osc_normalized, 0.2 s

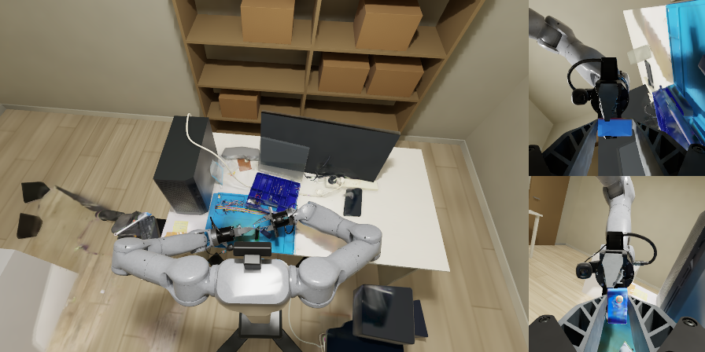R 287 13 152, -23 97 -7, 91 24 33, 17. L 285 31 143, 24 -97 6, 34 3 -94, 33. Camera -170 -42 1329, 52 1 -85, 1 -100 -1

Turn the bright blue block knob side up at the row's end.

[0.000, 0.000, 0.000, -0.011, 0.002, -0.002, 1.00, 0.000, 0.000, 0.000, 0.000, 0.000, 0.000, 0.26]
